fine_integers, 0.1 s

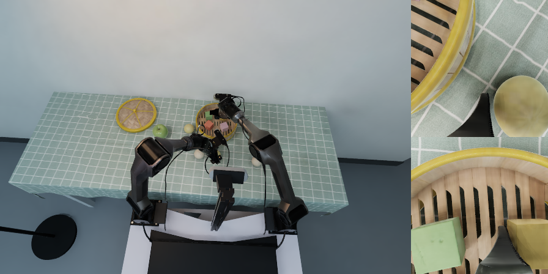R 499 -26 47, 37 0 -93, 2 -100 1, 46. L 284 6 31, 20 -35 -91, -86 -51 0, 66. Camera -168 43 1024, 48 2 -88, 6 -100 1
49913,-2569,4666,30806,301,5961,4597,28445,626,3065,25084,-14263,5262,6568

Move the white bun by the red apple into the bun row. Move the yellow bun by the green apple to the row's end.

50298,-2633,4180,30797,186,6112,4666,28260,3415,6152,25032,-14388,5468,6596
